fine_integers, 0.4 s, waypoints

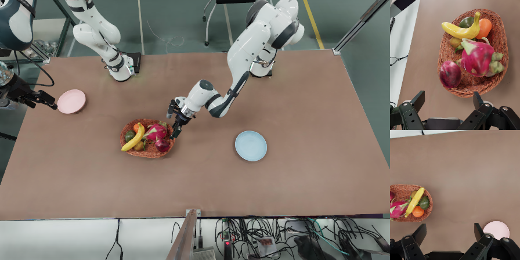R 528 -581 461, 4 -4 -100, -9 -100 4, 85. L 552 -100 171, 36 -54 -76, -89 4 -45, 85. Camera 864 45 1050, -35 -2 -94, 2 100 -3
52753,-58121,46091,30983,-1399,703,8485,55222,-10029,17139,18543,-22098,10526,8520

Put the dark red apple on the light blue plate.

52753,-58120,46092,30983,-1400,703,8485,56251,-11710,16434,17932,-22757,11065,8520
